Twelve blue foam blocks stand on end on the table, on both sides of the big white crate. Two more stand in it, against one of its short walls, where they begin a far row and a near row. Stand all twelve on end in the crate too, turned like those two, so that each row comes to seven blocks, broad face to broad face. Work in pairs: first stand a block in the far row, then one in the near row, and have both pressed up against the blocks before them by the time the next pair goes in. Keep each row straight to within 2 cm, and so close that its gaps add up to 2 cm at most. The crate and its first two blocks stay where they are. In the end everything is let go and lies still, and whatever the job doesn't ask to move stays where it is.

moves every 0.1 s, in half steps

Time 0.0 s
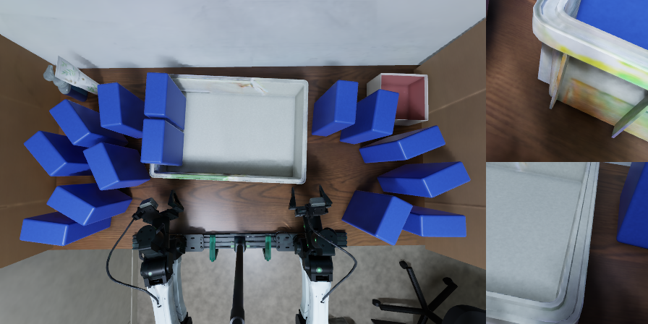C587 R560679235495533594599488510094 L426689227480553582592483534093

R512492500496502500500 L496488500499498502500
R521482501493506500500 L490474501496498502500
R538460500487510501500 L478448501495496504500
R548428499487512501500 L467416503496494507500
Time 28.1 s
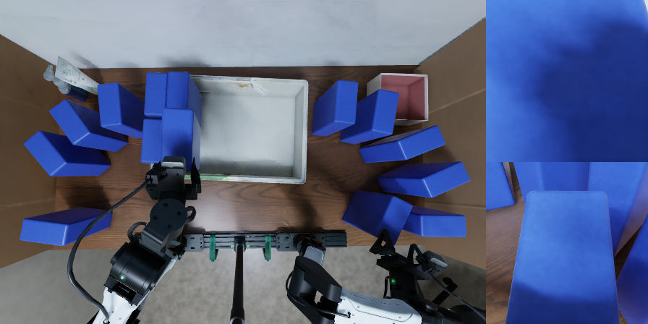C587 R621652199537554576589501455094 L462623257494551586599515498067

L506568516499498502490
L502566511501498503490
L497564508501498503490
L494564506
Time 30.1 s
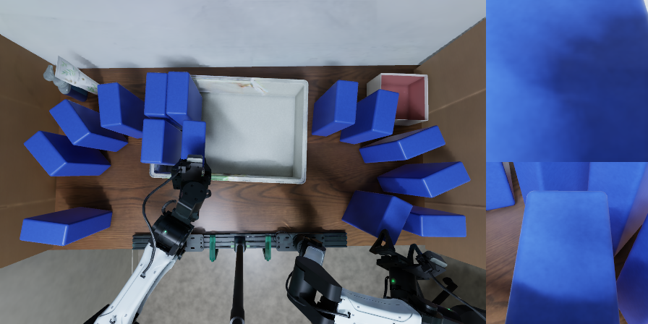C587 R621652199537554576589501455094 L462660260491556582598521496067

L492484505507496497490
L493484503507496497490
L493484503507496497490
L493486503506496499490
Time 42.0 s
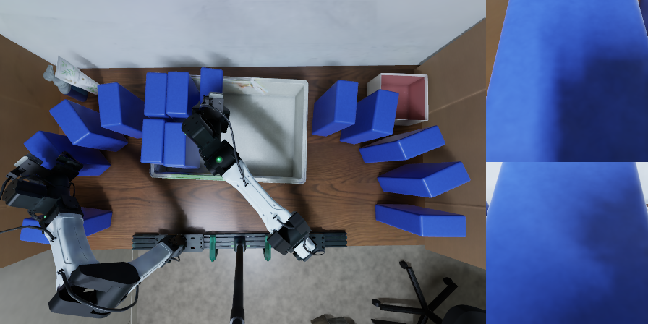C587 R476662306490552585598521499068 L343667258443553563575501567084

R496518491 L514530497496500495493
R496518491 L514530497
R496518491 L514530497
R496518491 L514530497
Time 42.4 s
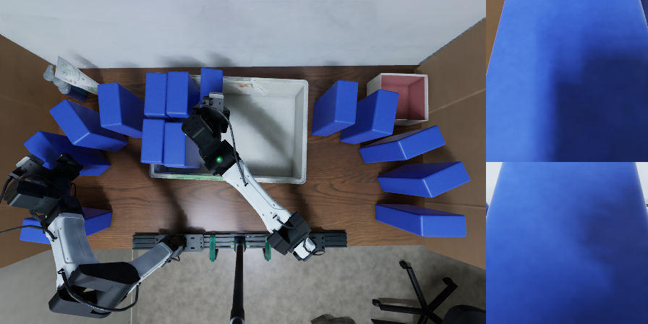C587 R476663306490552585598521499068 L344668257443554563574500567080

R498514489496496500490 L511516498498500496475
R496508491 L506500499498500499475
R497500493 L503490499500500500487
R498494496 L503488499500500500489
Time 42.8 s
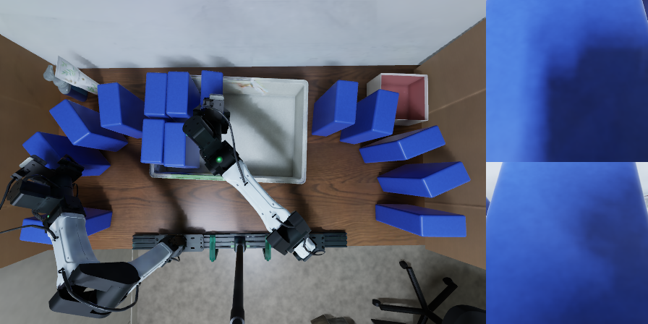C587 R476665306490554584598521499068 L344669257444555562574500567067

R498494496 L503470499500502500489
R499492497 L503456499500502500489
R499490497502498501514 L504426500501500503490
R499488497502498501511 L506402499503500507490
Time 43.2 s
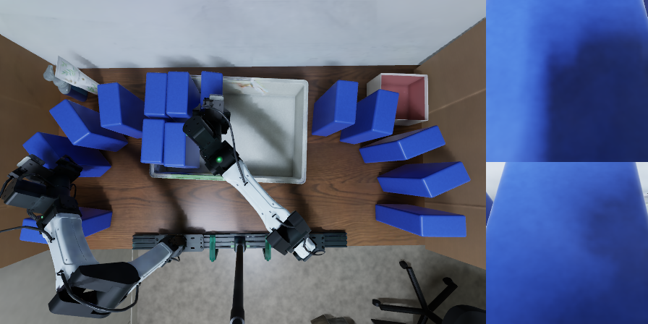C587 R475665305488554583598521500074 L345668256446559560574499567067

R501482498502500501506 L509378496506500513490
R507478500 L510354495512500519490
R511478502 L509334496514500526490
R511478505 L505352503516502527490
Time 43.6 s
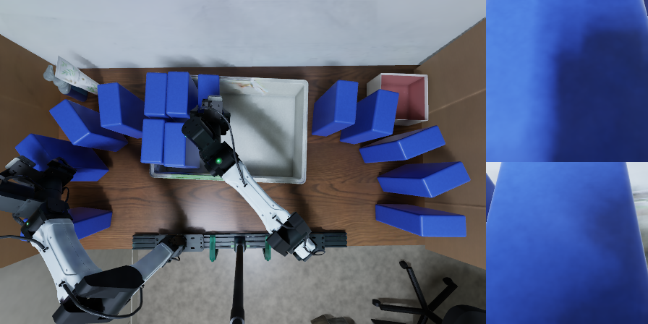C587 R474665304487555583598521501078 L346659254445561558573501569067

R507448507 L517342499514502526490
R507420507 L531336491511502524490
R505424510507504504500 L528352494513502525490
R504420512507504504500 L530330490517504530490
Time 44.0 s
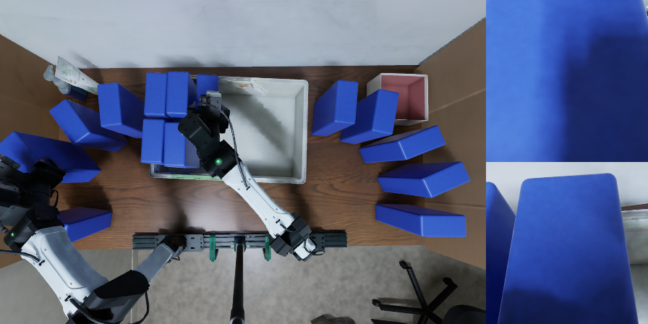C587 R474657304487554583598522501078 L349648253443559557572502569067

R509424508 L542326482515502529490
R504436512 L535356486513504525490
R516454512507502500500 L536356488515504529490
R532480509502502494500 L540364485513504525490
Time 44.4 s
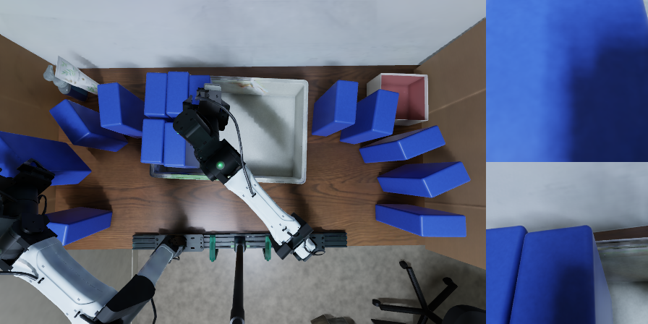C587 R474643304485551585597525502078 L353633250440554559572505569067

R561484505499500490511 L552364481511504524490
R585474504500500488511 L558352480513506527490
R605466510500502488506 L557348477515506529490
R612472514499502490505 L563352476515506529490
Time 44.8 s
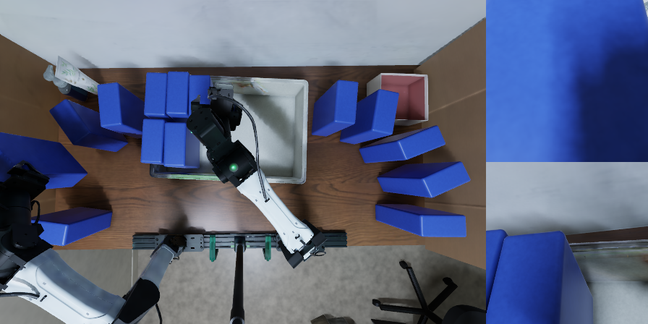C587 R484639303485552584597523503089 L360621248438551560573507568067

R608490512498502489505 L568362479514506526490
R602508510494500487500 L572370479516508524490
R601514509492500486500 L577376480516508524490
R602514508492500486500 L583382481515508521490
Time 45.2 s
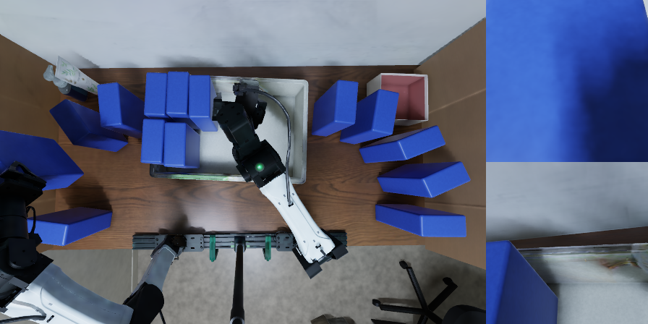C587 R499637303487554583598521501092 L370609248438546564575510565067

R602512508492500486500 L586388481516510520490
R601512505494500487500 L586394484517510518490
R602514503492500486500 L589400483516510515490
R600518502491500487500 L591406484518510513490
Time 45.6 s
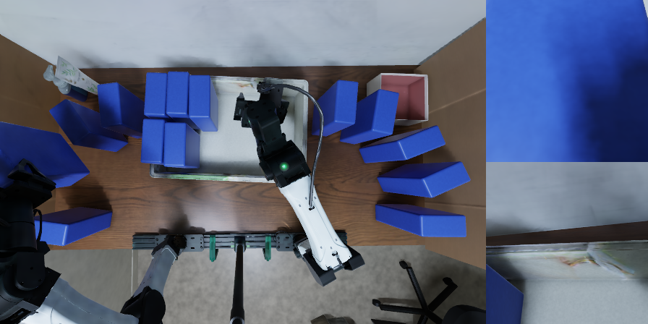C587 R512638303489556582598518500092 L381602249441544568579512560067

R602518503491500487500 L592412482519510512490
R603522499491500487500 L591418480520512510490
R601524498491500487500 L589422478519512507490
R599524497492500486500 L588426477519512507490
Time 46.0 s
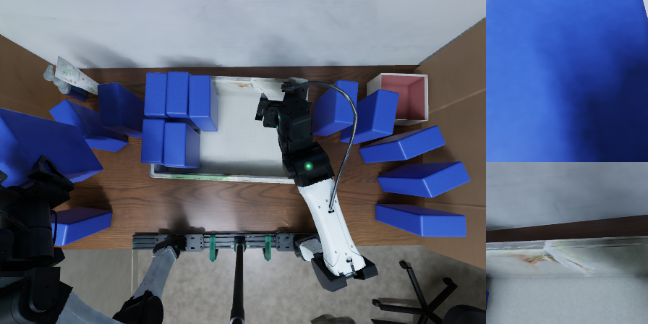C587 R529639303493559580599515498092 L398595251449542575585513551067

R599522497492500486500 L589430478520512506490
R598522498492500486500 L585436478518512505490
R599524497491502487500 L583438474518512502490
R600526495491502487500 L578442474519510500490
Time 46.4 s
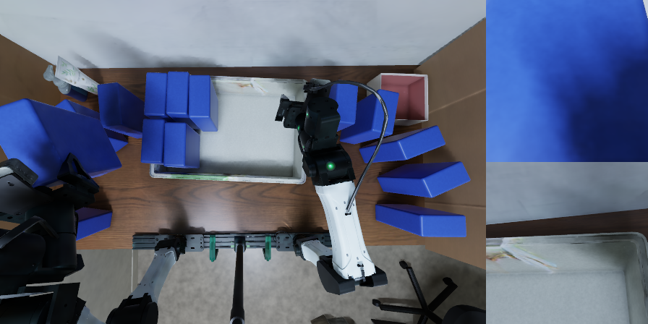C587 R542640302496561579599512496092 L412592253457540581590513542067

R599526494491500487500 L577444475519510500490
R599528494491500487500 L574454476517510499490
R598528491493500489500 L573456478517510496490
R596530490493500489500 L569460480515510495490
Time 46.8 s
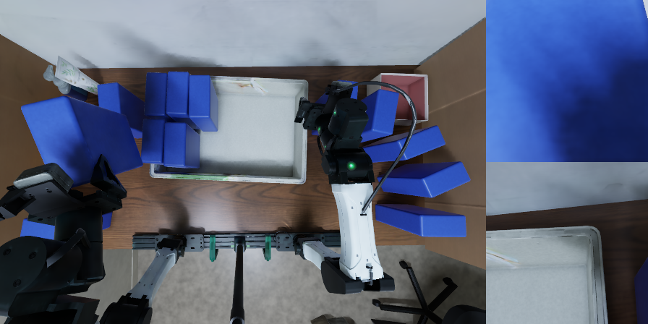C587 R559643301500563578599508493092 L430590253468538587595511530067

R595530492493500489500 L567464483515510495490
R597530493493500489500 L567470483513510494490
R595530492492500490500 L566474485510510495490
R591532491492500490500 L566478485510508495490
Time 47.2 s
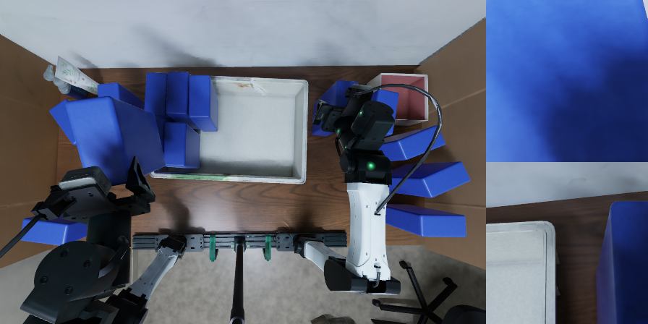C587 R573645300504564577599505491092 L445590253479538590598510519067

R584536491492500490500 L565482487511508493490
R579542491492500490500 L562484485510506492490
R565542494493498493500 L558496487507504493490
R553540495492498495500 L559508493505504496490
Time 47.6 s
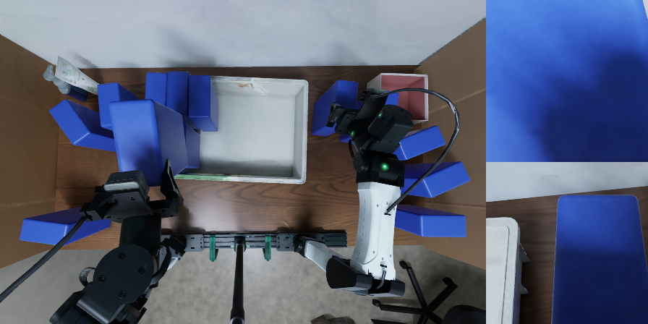C587 R583647299506564576599502490092 L459592252487538592599509510067

R543538496492498495500 L558514494502504497490
R532536499490500496500 L555526499501504498490
R526536500490500496500 L553536503499502497490
R523534501492500497500 L547540504498502499490
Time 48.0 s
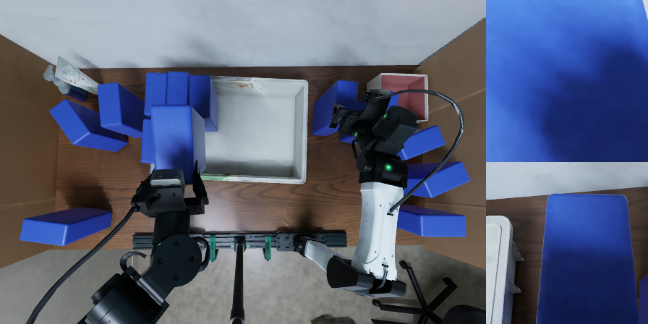C587 R585648298506564577600502491092 L471599253492541591599510504067

R523534501492500497500 L539546506498502499490
R523534501491502499500 L531552508497500501490
R522534499491502499500 L526556504494500501490
R518532502491502499500 L520556506497500501490
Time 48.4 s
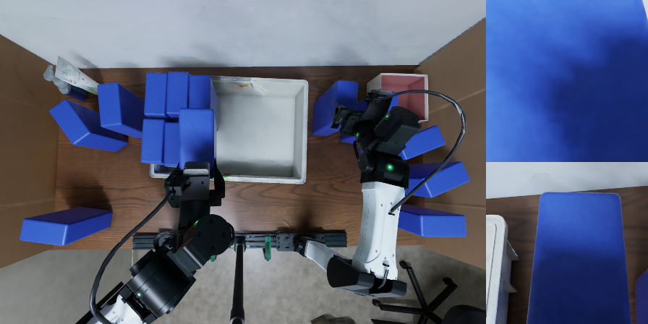C587 R587649298506564576600501491092 L478611256493546588599512502067

R511530502491500499500 L518560509498500499490
R506522502 L515564507496500502490
R503510499 L508558505497502501490
L506554509498502499490
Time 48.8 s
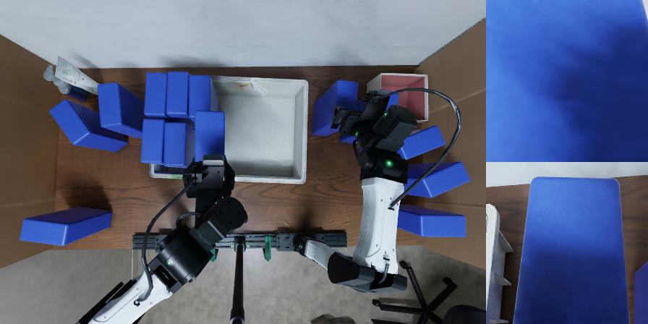C587 R588652299506567574600500491092 L482626259492550586599515501067

L503556507497502501490
L497556505499502502490
L491558506499500502490
L486558508
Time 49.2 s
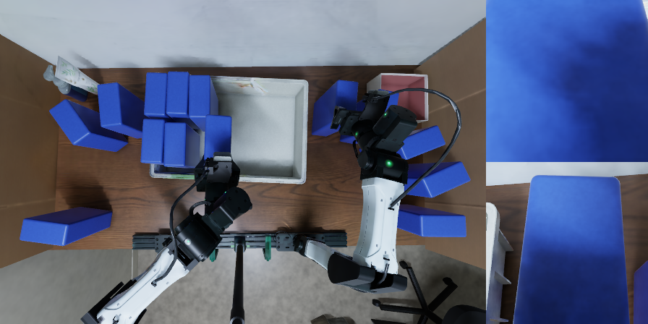C587 R588652298506567574600500491092 L484639260492553584599517499067

L481550504502500504490
L479540503
L478528501502500504490
L478514501
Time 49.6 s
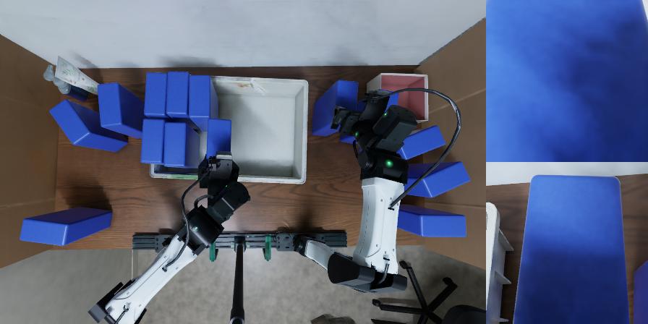C587 R588652298506567574600500491092 L483652261491556583598519498067

L483498501506500502490
L483494501507500500490
L483490501507500500490
L481490500507500500490
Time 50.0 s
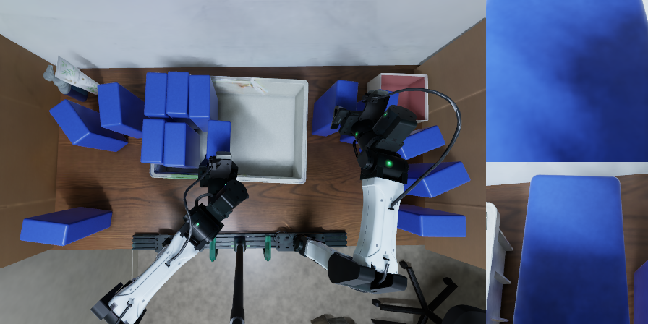C587 R588652298506567574600500491092 L482658261490556582598521498067

L482488498507498500490
L484482499507498500490
L484482499510498499490
L485482502510498499490
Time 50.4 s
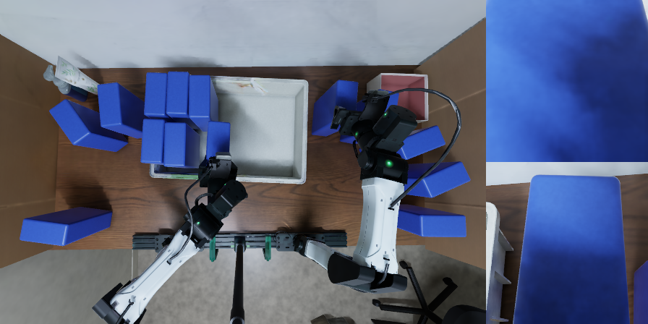C587 R588652298506567574600500491092 L481660261490556582598521498067

L481484500509498501490
L483476501509498501490
L485470502510498499490
L486466503508498498490
